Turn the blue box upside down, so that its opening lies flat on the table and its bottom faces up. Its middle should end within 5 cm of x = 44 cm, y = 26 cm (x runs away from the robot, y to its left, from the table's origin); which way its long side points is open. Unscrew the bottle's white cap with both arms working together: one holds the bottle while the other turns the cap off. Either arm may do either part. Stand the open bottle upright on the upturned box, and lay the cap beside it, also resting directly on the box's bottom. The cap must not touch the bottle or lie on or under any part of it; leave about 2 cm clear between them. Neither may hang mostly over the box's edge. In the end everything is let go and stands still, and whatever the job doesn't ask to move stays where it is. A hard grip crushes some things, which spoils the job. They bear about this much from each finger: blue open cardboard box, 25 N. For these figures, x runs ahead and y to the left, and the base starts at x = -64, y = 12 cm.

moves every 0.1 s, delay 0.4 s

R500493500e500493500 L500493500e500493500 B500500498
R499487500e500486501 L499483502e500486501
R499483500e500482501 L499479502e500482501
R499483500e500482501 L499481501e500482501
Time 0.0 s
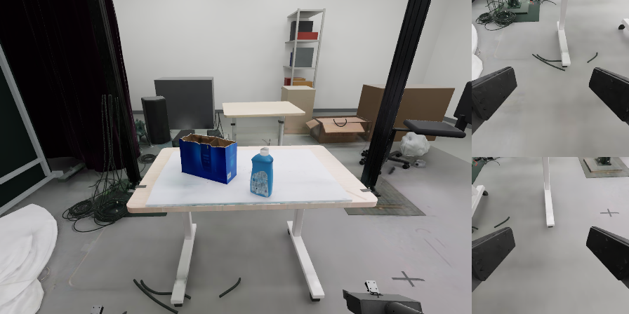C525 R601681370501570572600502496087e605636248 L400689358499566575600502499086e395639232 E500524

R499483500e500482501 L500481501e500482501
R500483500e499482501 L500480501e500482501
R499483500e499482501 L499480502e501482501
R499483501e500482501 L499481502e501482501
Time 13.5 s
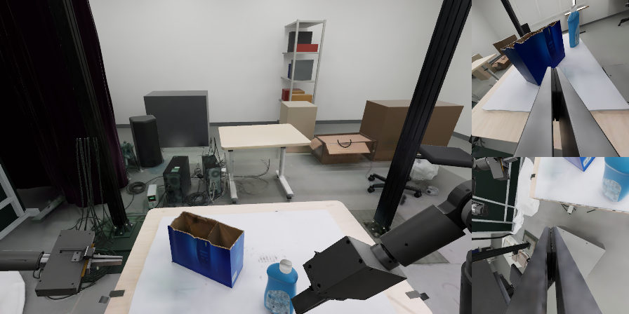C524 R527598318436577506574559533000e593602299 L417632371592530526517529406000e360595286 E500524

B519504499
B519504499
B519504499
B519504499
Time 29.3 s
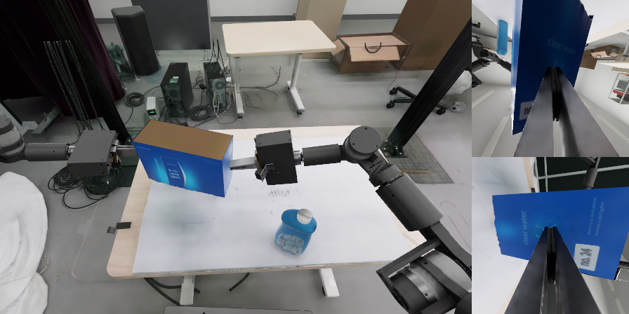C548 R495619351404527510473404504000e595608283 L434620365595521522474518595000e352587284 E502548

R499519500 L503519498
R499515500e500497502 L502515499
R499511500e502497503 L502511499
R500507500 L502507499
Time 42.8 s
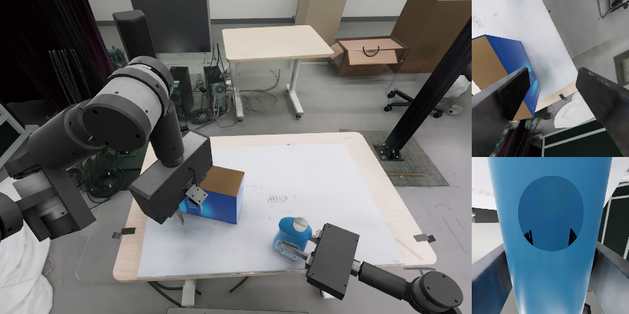C548 R538654313416519551448500414042e606627207 L477613311500600499449499414054e421573306 E502548

hold
R498496500
R496492500
R489491500500498500490
R481491500500496500490
R471491500500495500490
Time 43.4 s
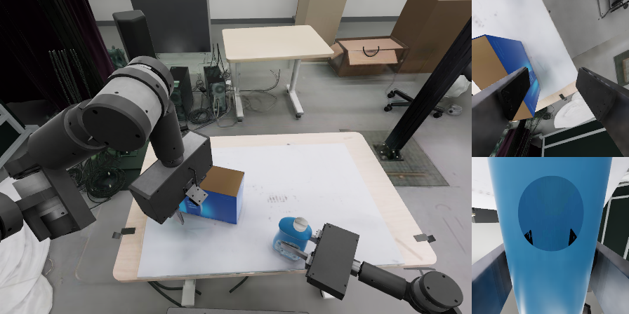C548 R538654313416519551448500414042e606627207 L477613311500600499449499414054e421573306 E502548

R465493500500495500490
R461496500501495500490
R460498500501495500490
R458498500500496500490
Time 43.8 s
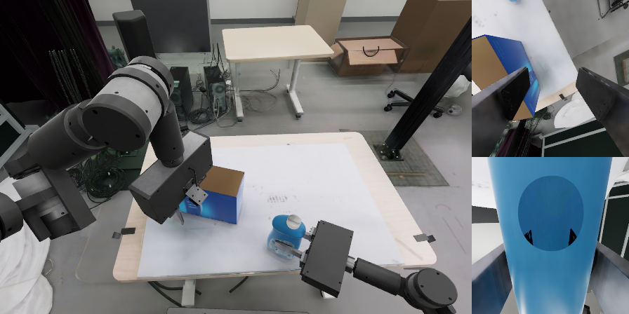C548 R531651313414519548451500413042e604628209 L477613311500600499449499414054e421573306 E502548

R459499500500496500490e491501517
R459500500500496500490e495501520
R459501501500496500490
R458500500500495500490
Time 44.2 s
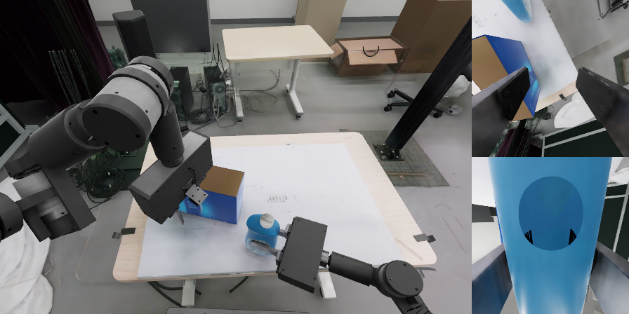C548 R514649312411519541458500409042e598629215 L477613311500600499449499414054e421573306 E502548

R459501500500496500490
R462500500501496500490e493498524
R464499500501496501490e498498527
R472500501500497500490
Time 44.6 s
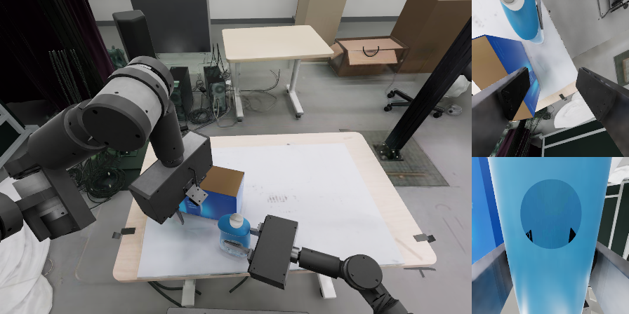C548 R496650312408519535464500407042e593629223 L477613311500600499449499414054e421573306 E502548

R478500499500497500490
R485498500
R491499500499499500490e508498515
R496499500e511499513
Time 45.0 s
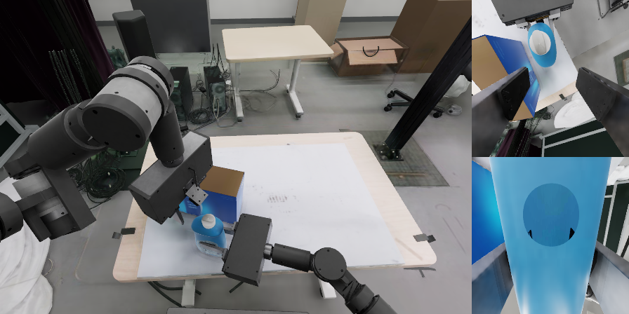C548 R480651312406519530469500405042e589629232 L477613311500600499449499414054e421573306 E502548

hold
hold
hold
hold
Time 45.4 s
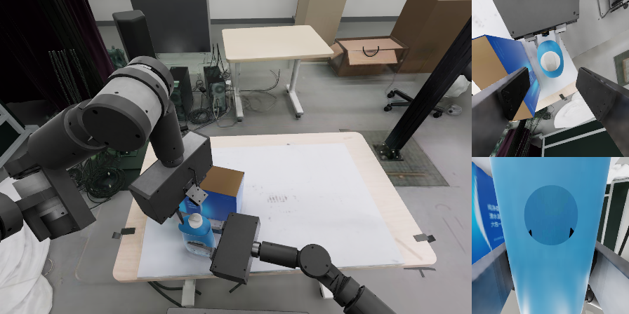C548 R474650312406519527472499404042e587628237 L477613311500600499449499414054e421573306 E502548

L503504500
L506508499
L506515499
L506521499e507521492
L504519499e506522492
L502517499
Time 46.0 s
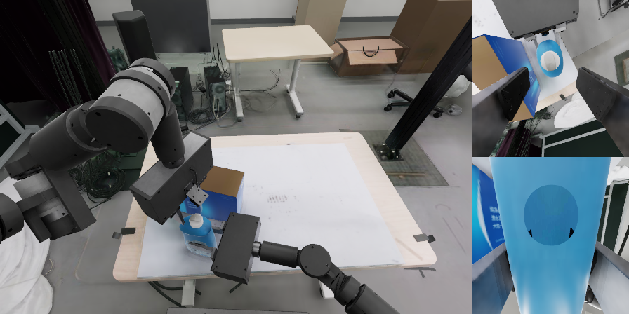C548 R474651312406519527472500404042e588628238 L477615311500600499449499414054e422575306 E502548

L500514500
L500511500
L500506500e503510495
L500503500e505510495
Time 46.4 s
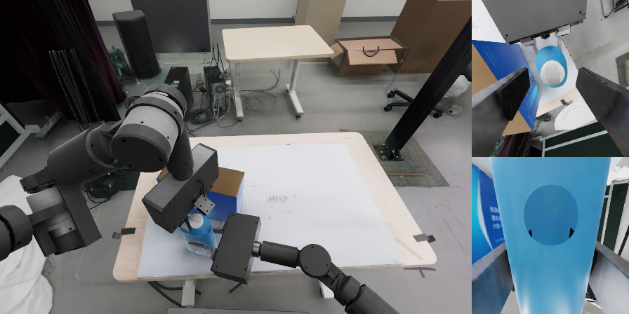C548 R474651312406519527472500404042e588628238 L480622310500600499449499414054e423581304 E502548

L501502499500500500494
L500500500500500500494
L500499500500500500488
L500500500500500500488
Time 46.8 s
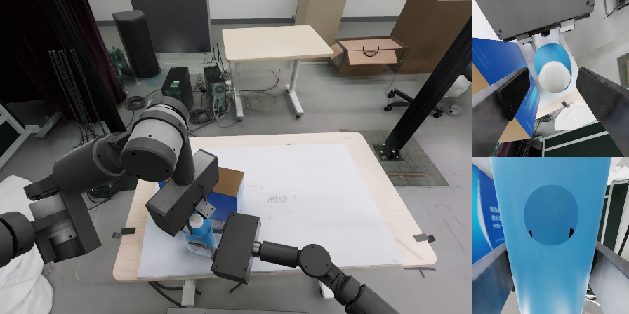C548 R474651312406519527472500404042e588628238 L479627311500600499449499414054e423584302 E502548

L500500500500500500488
L500499500500500500488
L500499500500500500488
L500500500500500500488
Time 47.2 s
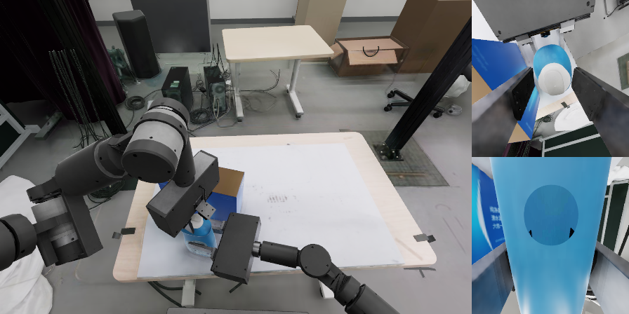C548 R474651312406519527472500404042e588628238 L479627311500600499449499414041e424585302 E502548

L500500500500500500488
L500499500500500500494
L500499500500500500494
L500500500500500500494
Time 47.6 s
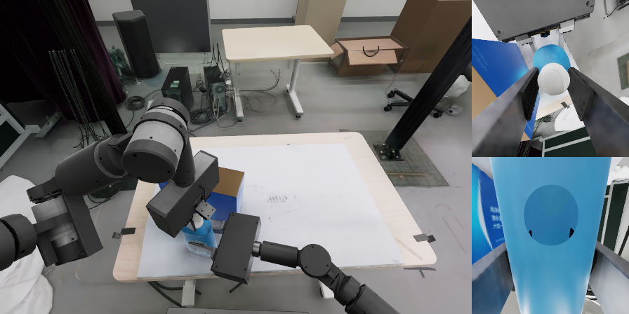C548 R474651312406519527472499404042e588628238 L479627311500600499449499414030e424585302 E502548

L500500500500500500504
hold
hold
L500499500500482500500
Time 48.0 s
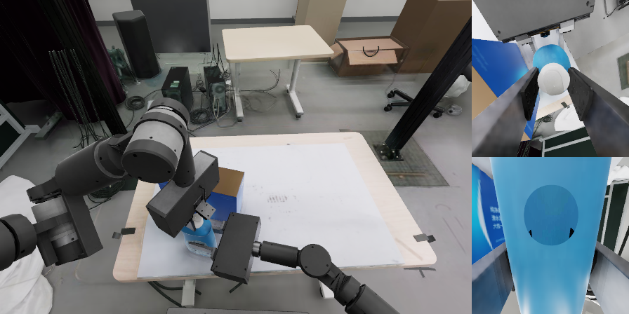C548 R474651312406519527472499404042e588628238 L479627311500600499449499414030e424586302 E502548

L500498500500464500500
L500498500500460500500
L500499500500461500500
L500499499500461500500
L500498499500460500500
L501497500500460500500e500497502
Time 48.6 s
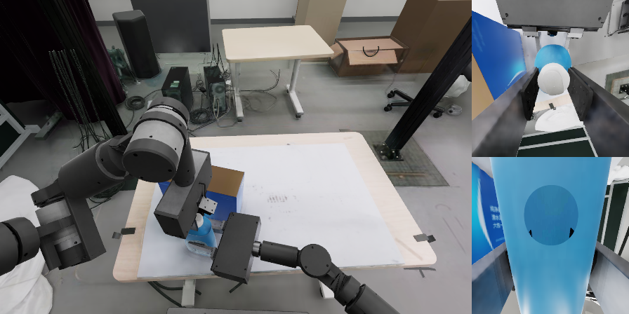C548 R474651312406519527472500404042e588628238 L479627311500600499482499402030e425587300 E502548

L501497500500461500500e497493504
L500497500500462500500
L500497500500460500500
L500498500500460500500e502499500
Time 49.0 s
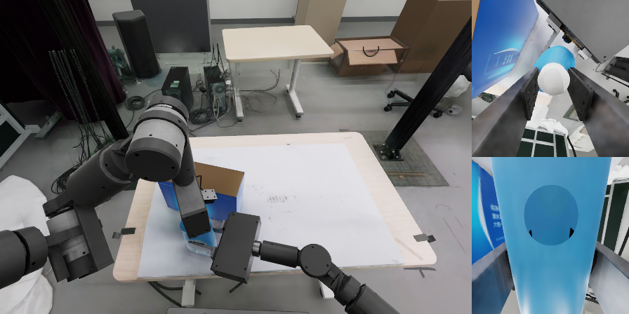C548 R474650312406519527472500404042e588628238 L479626311500600499544499410030e429591298 E502548

L500499500500461500500e498497502
L500498500500461500500
L500498500500461500500
L500499499500461500500
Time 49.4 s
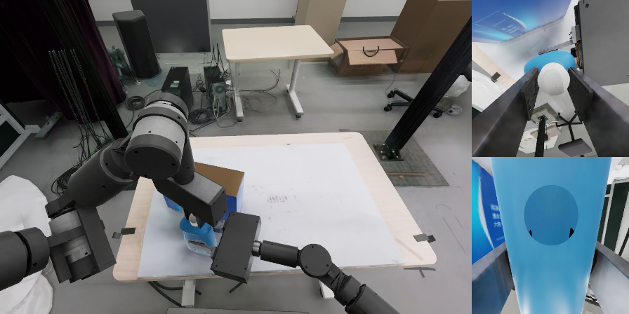C548 R474650312406519528472500404042e588628238 L480625311500600499588500453030e430591297 E502548

L500499499500460500500e500498501
L500494500500478501500e494489509
L500489501
L500482500
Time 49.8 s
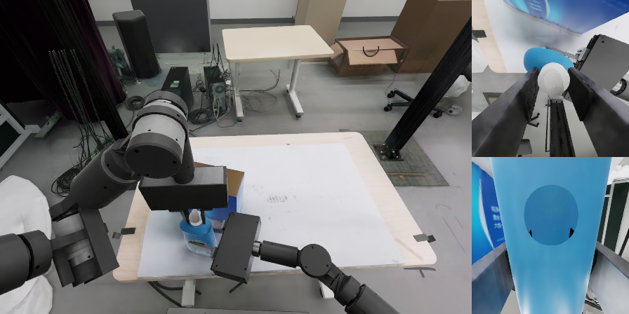C548 R474651312406519528472500404042e588628238 L479624311500600499598500520030e432591296 E502548

L500476500e498478511
L500485500e494482510
L499496501
hold
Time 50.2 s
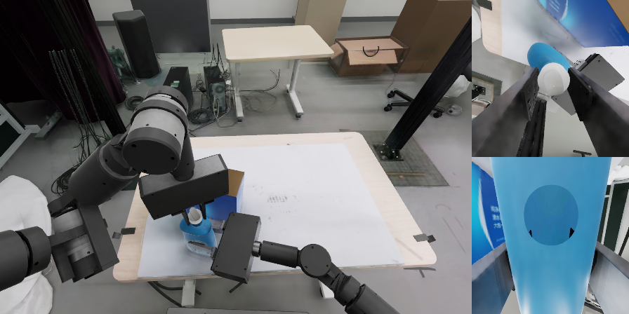C548 R474651312406519527472500404042e588628238 L479621311499600499592501539030e432589297 E502548

hold
hold
L497499506
L495499513
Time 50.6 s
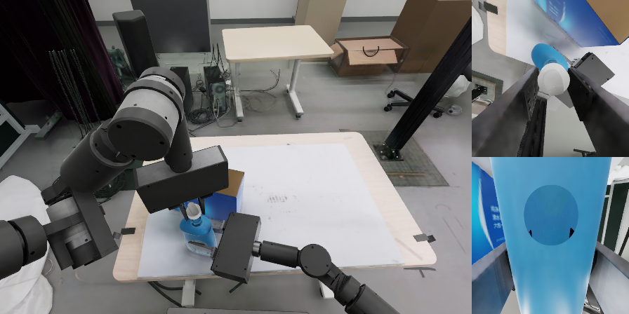C548 R474651312406519527472500404042e588628238 L479616311499600499592501539030e431583300 E502548

L489500525e477484513
L485501535e472479515
L483501538
L483503537
L484504537
L483505537
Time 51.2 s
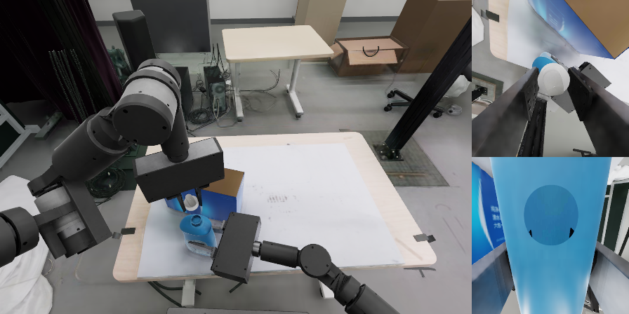C548 R474651312406519527472500404042e588628238 L475617321499600499592501539030e425579303 E502548

L483506537
L483507536
L486508533
L487509531
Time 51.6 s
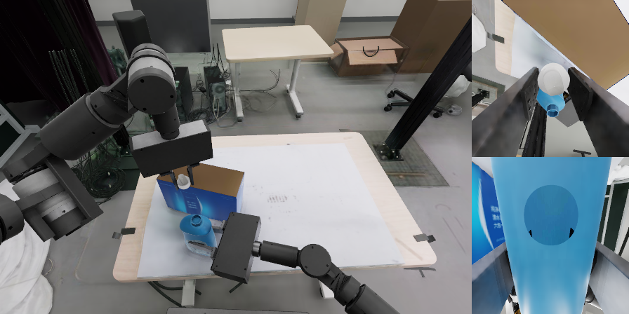C548 R474651312406519527472500404042e588628238 L469618334499600499592501539030e419574306 E502548

L490507524
L492506519
L495504512
L496502507
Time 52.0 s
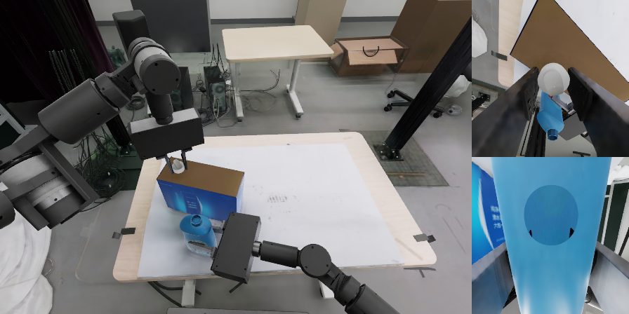C548 R474651312406519527472500404042e588628238 L462622350499600499592501539030e417569308 E502548

L499501504
L500500501
hold
hold
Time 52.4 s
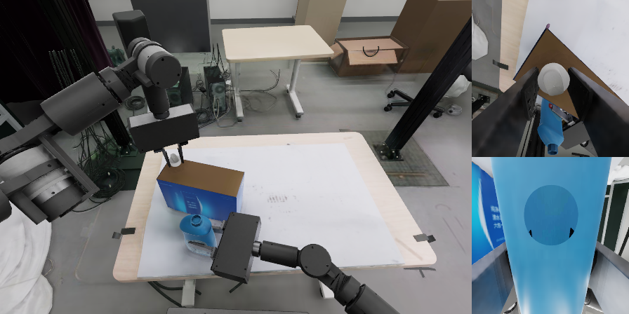C548 R474651312406519527472500404042e588628238 L459625357499600499592501540030e418566308 E502548

L502501498
L505502496
L506501495
L505502495
L504502496
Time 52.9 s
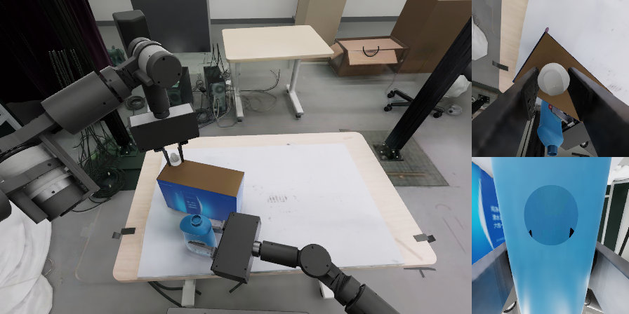C548 R474651312406519527472500404042e588628238 L459625358500600499592500539030e418566308 E502548

L504501497
L503502498
L502503498
L502503498
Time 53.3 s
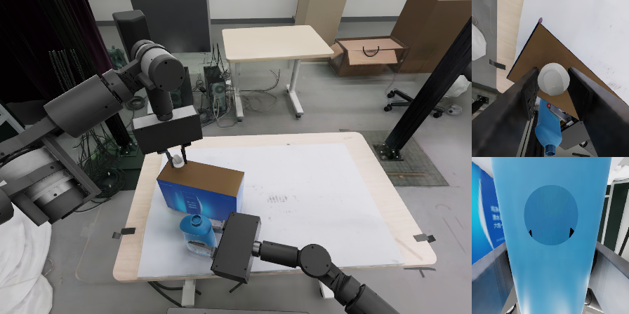C548 R474651312406519527472500404042e588628238 L461626356500600499592500539030e418567308 E502548

L502502498
L502502498
L502502498
L502502499
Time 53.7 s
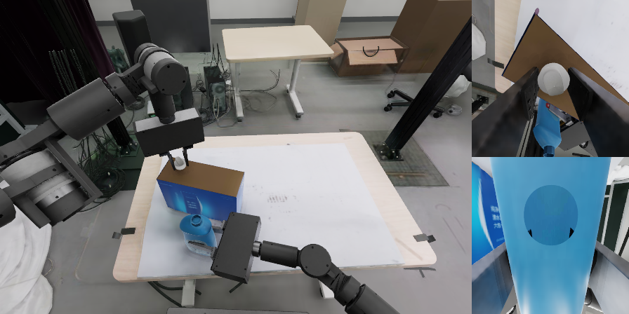C548 R474651312406519527472500404042e588628238 L462627355500600499592501539030e419568308 E502548

L501502499
L501502499
L501503499
L500503500
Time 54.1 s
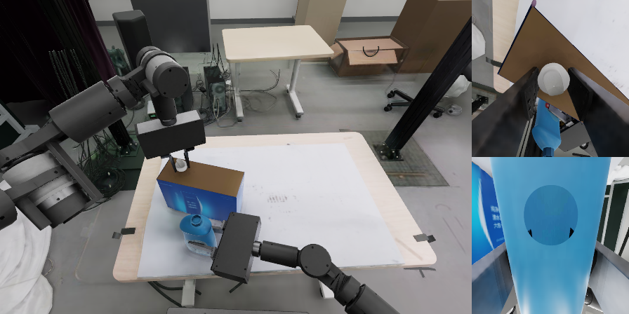C548 R474651312406519527472500404042e588628238 L463628354500600499592501539030e419569307 E502548

L500503500
L501503499
L500503499
L500501500
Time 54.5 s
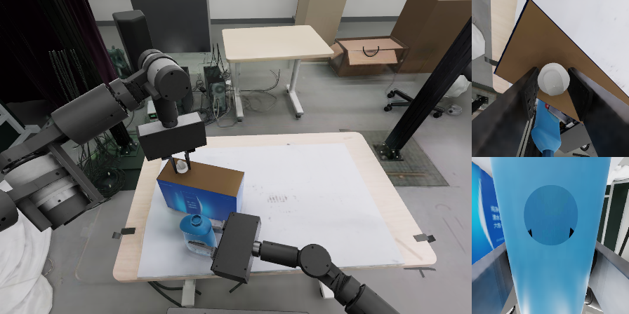C548 R474651312406519527472500404042e588628238 L464629354500600499592501539030e419570307 E502548

hold
hold
hold
L500499500500500500520
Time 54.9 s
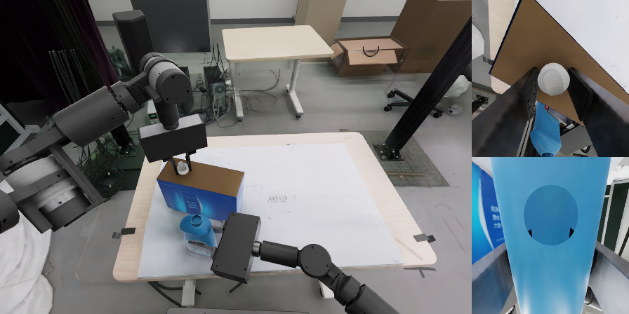C548 R474651312406519527472500404042e588628238 L464630353500600499592501539030e419570307 E502548

L500499500500500500520
L500500500500500500507
hold
hold
hold
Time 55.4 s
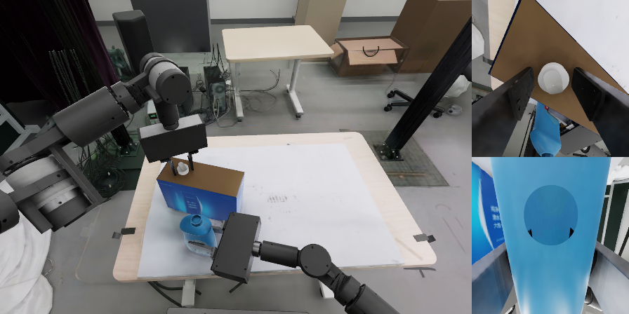C548 R474651312406519527472500404042e588628238 L464630353500600499592501539046e419570307 E502548

L500495500
L500490499
L497482498
L495475497
L487472491500500499500
L479470486499500498500
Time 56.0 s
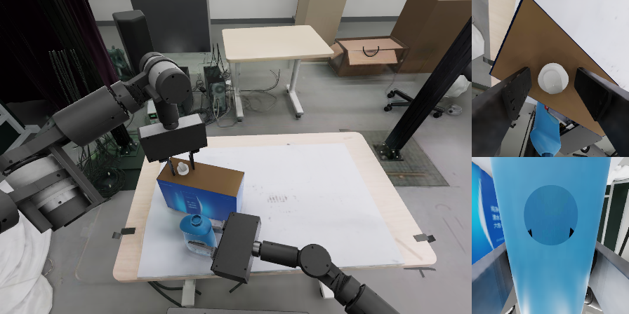C548 R474651312406519527472500404042e588628238 L464630354499600499592501539050e419570307 E502548

L473476482
L467483479
L467489478500500499500e476522495
L465494477e476524493
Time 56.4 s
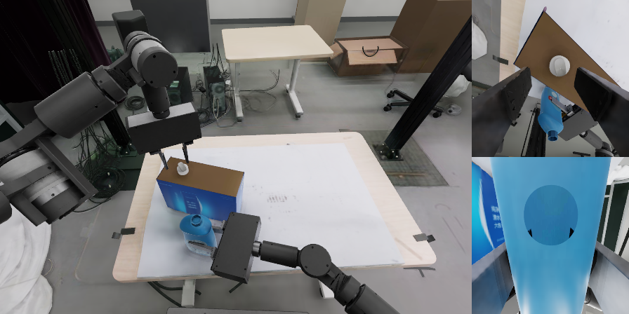C548 R474651312406519527472500404042e588628238 L460619351501600499592500538050e415568308 E502548

L469499479499499499500
L474500482
L482501488
L490501494
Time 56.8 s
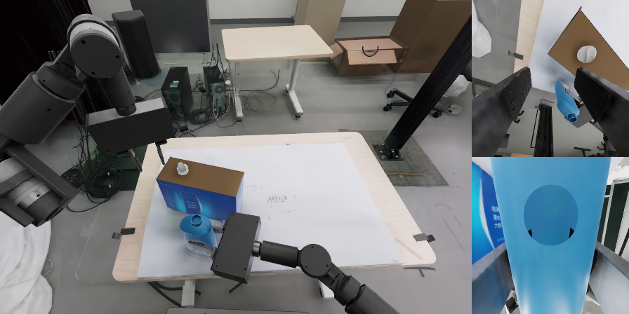C548 R474651312406519527472500404042e588628238 L447611341502600499592498538050e404573307 E502548

L495500497e489496499
Le492494500
hold
hold
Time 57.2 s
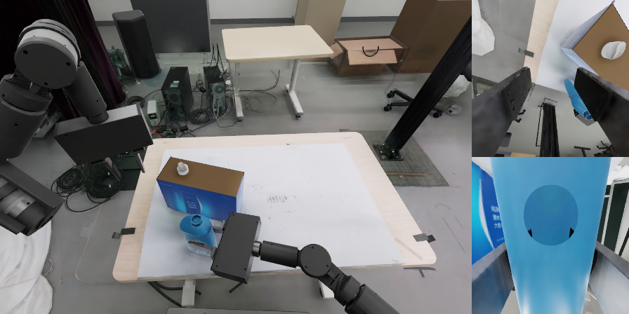C548 R474651312406519527472500404042e588628238 L437611335503600498592498539050e396578305 E502548

hold
R501494500
R501488499
R502480498
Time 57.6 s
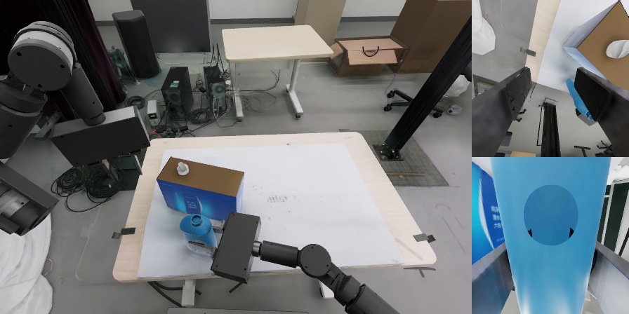C548 R474651312406519527472500404042e589628238 L436612334503600498592498539050e394578304 E502548

R502472498e512500503
R503466499e511500505
R504461500
R504461502501501500490
R504460505
